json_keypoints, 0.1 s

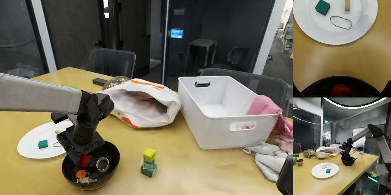R 400 32 36, 15 48 -86, 95 -31 0, 57. Camera 90 -300 483, 83 32 -46, 37 -93 1
{"arm": {"points": [381.5, -25.9, 139.8, 363.4, 43.7, 36.3, 436.4, 20.1, 36.1]}}

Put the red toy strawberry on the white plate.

{"arm": {"points": [379.7, -27.0, 137.7, 361.6, 42.5, 34.2, 433.6, 17.2, 32.8]}}
